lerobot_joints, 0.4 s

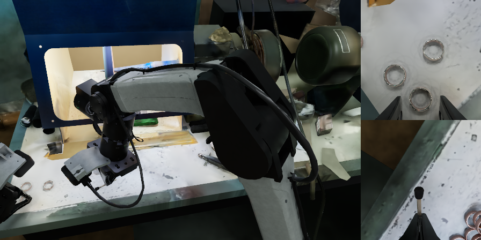R joints 44 121 93 -58 -14 -83, 270 70 57, -12 22 -97, 79 61 4, 2. L joints 19 77 28 -17 25 49, 269 265 31, 48 -29 -83, -57 -82 -5, 35. Camera -78 -2 564, 72 -17 -68, -16 -98 7
{"right_j1.pos": 44.1, "right_j2.pos": 120.7, "right_j3.pos": 93.2, "right_j4.pos": -58.4, "right_j5.pos": -14.2, "right_j6.pos": -83.4, "right_grip.pos": 2, "left_j1.pos": 18.8, "left_j2.pos": 77.4, "left_j3.pos": 28.1, "left_j4.pos": -16.8, "left_j5.pos": 25.5, "left_j6.pos": 49.3, "left_grip.pos": 36}

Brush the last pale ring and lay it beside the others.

{"right_j1.pos": 49.5, "right_j2.pos": 128.8, "right_j3.pos": 100.9, "right_j4.pos": -63.3, "right_j5.pos": 0.5, "right_j6.pos": -89.9, "right_grip.pos": 0, "left_j1.pos": 18.3, "left_j2.pos": 78.6, "left_j3.pos": 26.4, "left_j4.pos": -17.1, "left_j5.pos": 25.7, "left_j6.pos": 48.1, "left_grip.pos": 36}
